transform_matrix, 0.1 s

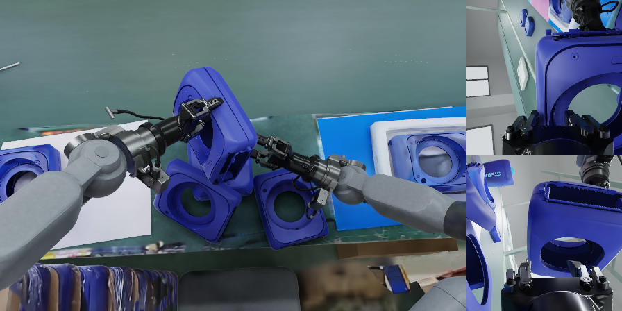R 497 -25 209, 38 90 19, 11 -25 96, 59. L 535 19 332, 55 -73 -40, -24 32 -92, 34. Camera 182 14 1045, 32 -2 -95, -5 -100 0
right matrix: -0.917 0.110 0.384 0.497 0.350 -0.245 0.904 -0.025 0.194 0.963 0.186 0.209; gripper: 0.059
left matrix: -0.797 -0.238 0.555 0.535 -0.604 0.318 -0.731 0.019 -0.002 -0.918 -0.397 0.332; gripper: 0.034

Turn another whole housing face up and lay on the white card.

right matrix: -0.915 0.110 0.389 0.483 0.354 -0.247 0.902 -0.056 0.195 0.963 0.187 0.204; gripper: 0.062
left matrix: -0.736 -0.316 0.598 0.552 -0.676 0.370 -0.637 0.049 -0.020 -0.874 -0.486 0.327; gripper: 0.000
